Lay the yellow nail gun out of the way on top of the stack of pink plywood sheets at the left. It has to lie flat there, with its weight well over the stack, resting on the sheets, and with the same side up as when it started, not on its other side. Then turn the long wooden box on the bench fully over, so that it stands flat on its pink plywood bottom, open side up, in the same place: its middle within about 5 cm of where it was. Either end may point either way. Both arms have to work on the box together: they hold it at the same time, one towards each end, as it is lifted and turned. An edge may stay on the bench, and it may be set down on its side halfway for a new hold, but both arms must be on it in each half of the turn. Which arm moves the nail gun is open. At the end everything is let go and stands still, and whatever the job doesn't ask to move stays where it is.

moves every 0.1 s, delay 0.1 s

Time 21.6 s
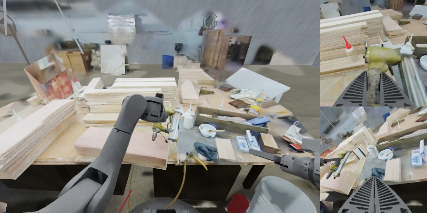C530 R600610351459547578585552514000e599588217 L496608414507565576598511481035e443584295 E500530

L473488508501500501490
L469488508
L457486512
L470488509
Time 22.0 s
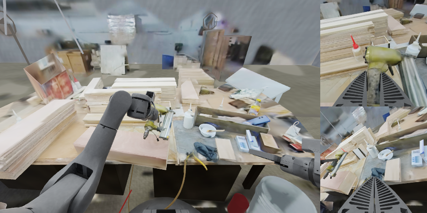C530 R600610351459547578585552514000e599588217 L484607417506565576598512481035e432581296 E500530

L476489507502501501490
L471488507
L460486510
L472488508
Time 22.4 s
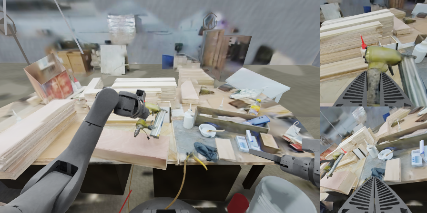C530 R600610351459547578585552514000e599588217 L471606419506565576597513481035e421576295 E500530

L475488507e472481500
L471488508501501500490e465475499
L457486512
L467487510
